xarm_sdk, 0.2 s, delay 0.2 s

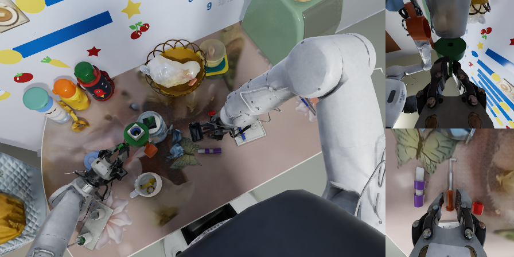R 363 -193 18, 12 36 -93, 95 -31 0, 27. L 452 98 152, 25 -97 7, 97 25 1, 9. Camera 213 -20 914, 22 -14 -97, -54 -84 0
right.set_servo_cartesian([363.0, -193.1, 18.0, 179.9, -22.2, 72.2])
right.set_gripper_position(194)
left.set_servo_cartesian([452.3, 97.8, 152.3, 4.7, 86.1, -71.0])
left.set_gripper_position(61)

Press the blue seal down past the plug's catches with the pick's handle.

right.set_servo_cartesian([364.1, -194.2, 14.6, 179.6, -22.5, 72.0])
right.set_gripper_position(0)
left.set_servo_cartesian([452.2, 97.7, 152.5, 4.7, 86.1, -71.0])
left.set_gripper_position(0)
